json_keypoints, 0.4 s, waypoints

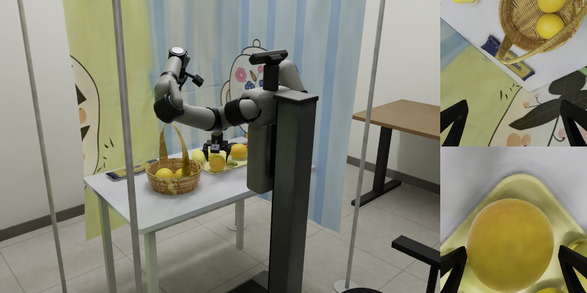R 369 -50 59, 1 0 -100, 71 70 1, 89. L 360 190 421, 33 -1 -95, -64 73 -23, 89. Camera -1107 1167 826, 72 -60 -34, -64 -77 0
{"right": {"points": [367.5, -50.1, 178.6, 329.9, -88.0, 58.2, 407.3, -11.6, 59.0]}, "left": {"points": [321.2, 190.3, 534.8, 325.3, 229.7, 409.1, 395.3, 149.6, 433.7]}}

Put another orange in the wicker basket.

{"right": {"points": [365.5, -49.0, 164.4, 329.2, -84.7, 44.3, 401.4, -12.6, 44.4]}, "left": {"points": [321.1, 190.2, 534.8, 325.4, 229.6, 409.0, 395.4, 149.5, 433.7]}}
